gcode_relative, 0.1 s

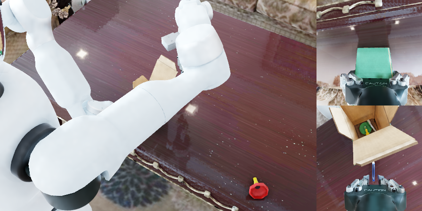R 621 -99 102, 0 0 -100, 52 85 0, 26. L 482 -39 54, 80 -15 -58, 18 98 0, 89. Camera -165 -493 1064, 52 34 -78, 54 -84 0

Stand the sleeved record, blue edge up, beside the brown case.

T1 G91 G1 X-1.0 Y0.9 Z-6.7 A0.0 B0.0 C0.0 S25.7
T2 G91 G1 X0.0 Y0.0 Z0.0 A0.0 B0.0 C0.0 S48.0
